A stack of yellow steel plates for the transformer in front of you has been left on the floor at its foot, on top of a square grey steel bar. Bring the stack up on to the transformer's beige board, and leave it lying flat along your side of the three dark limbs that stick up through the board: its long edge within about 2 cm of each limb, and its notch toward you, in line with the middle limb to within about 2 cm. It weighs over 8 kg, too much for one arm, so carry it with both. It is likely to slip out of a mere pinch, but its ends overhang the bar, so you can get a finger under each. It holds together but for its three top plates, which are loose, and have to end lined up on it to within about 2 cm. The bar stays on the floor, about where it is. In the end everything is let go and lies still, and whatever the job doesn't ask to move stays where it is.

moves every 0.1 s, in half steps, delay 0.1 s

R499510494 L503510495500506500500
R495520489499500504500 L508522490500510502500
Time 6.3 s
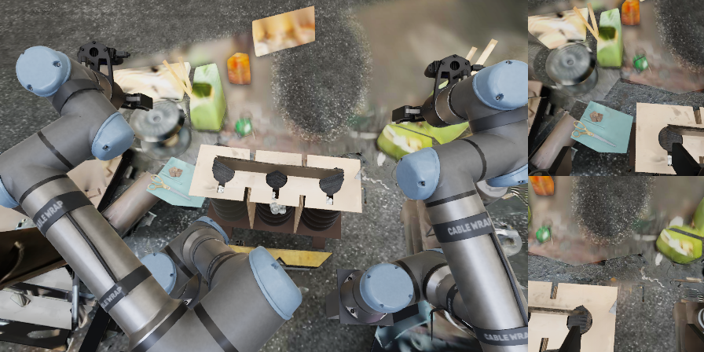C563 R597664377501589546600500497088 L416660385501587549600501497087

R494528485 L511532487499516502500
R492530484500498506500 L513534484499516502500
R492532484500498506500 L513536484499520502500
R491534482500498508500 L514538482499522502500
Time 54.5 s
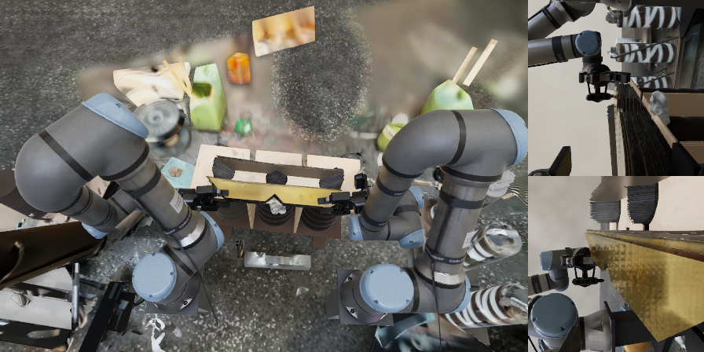C563 R544750353403523499523597499088 L474748359600507504494600495087

L500500508
L500500508
L500500508
L499502511
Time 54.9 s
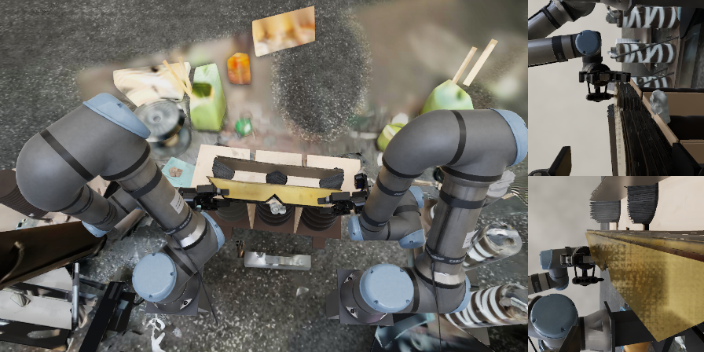C563 R544750353403523499523597499088 L474748359600507503494600495087

L499502511
L499502513
L500502515
L500502515
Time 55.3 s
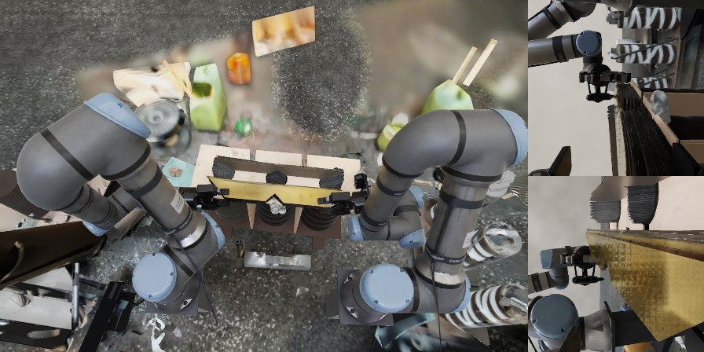C563 R544750353403523499523597499088 L474748359600506503494600495087

L500502515
L498502515
L498502515
L498502515
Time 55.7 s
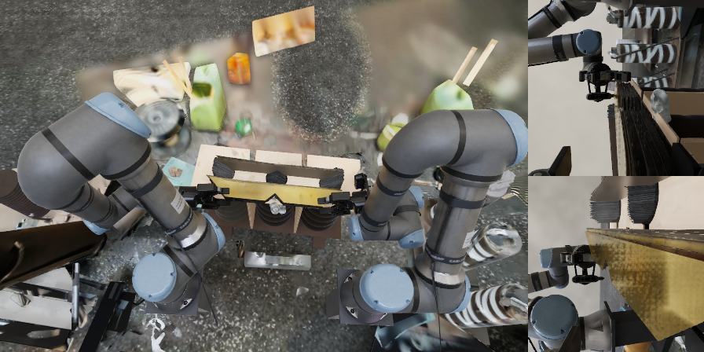C563 R544750353403523499523597499088 L475748360600506503494600495087

L497502513
L497502511
L496502509
L498502509
L498502509
L498502509
L498502509
L498502509
L498502509
L498502509
L498502509
L498502509
L496502509
R507498494 L494500500
R514498488 L491500488
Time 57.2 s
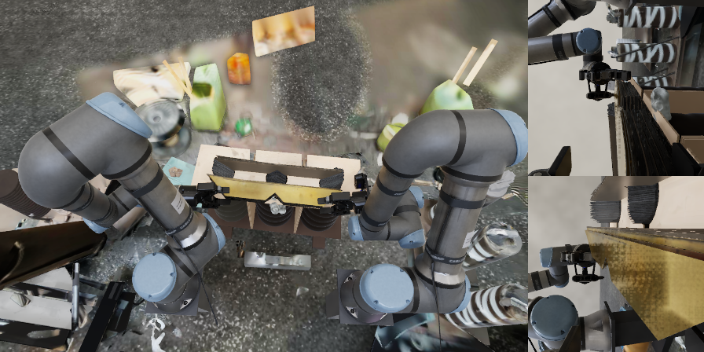C563 R544750353403523499523597499088 L474748361600506503494600495087

R518494483 L485496481
R522490482 L482492476
R519492485 L484492479
R519488487 L482486484
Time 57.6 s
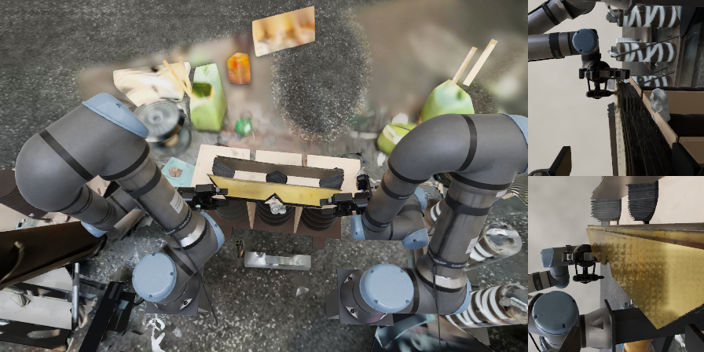C563 R546749351403522499522597499088 L473748359600507504494600495087

R522484488 L479482489
R522480488 L475478492
R524476490 L471474493
R523474492 L470474495
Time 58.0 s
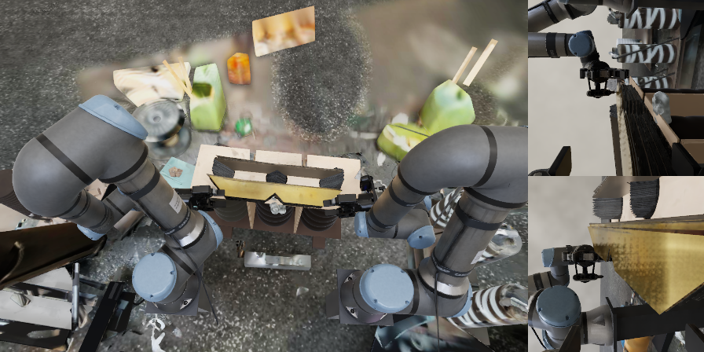C563 R549747349403522499522597499088 L470745357600506504494600495087

R523474492 L468472496
R523472492 L468472498
R523472492 L468472498
R519478493 L477478498
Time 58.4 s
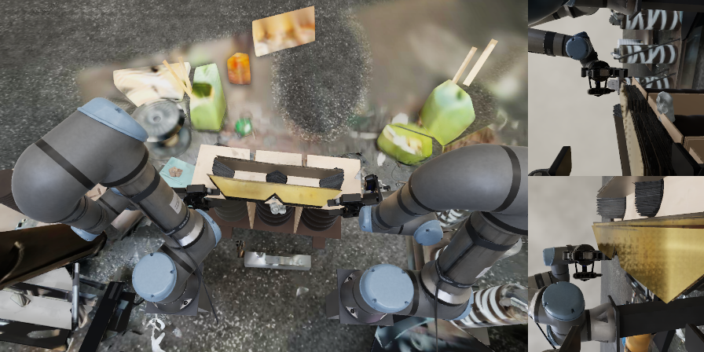C563 R552744349403522499522597499088 L467742357600506504494600495087

R514486497 L483486498
R508492498 L489492499
R504496499 L494496500
hold
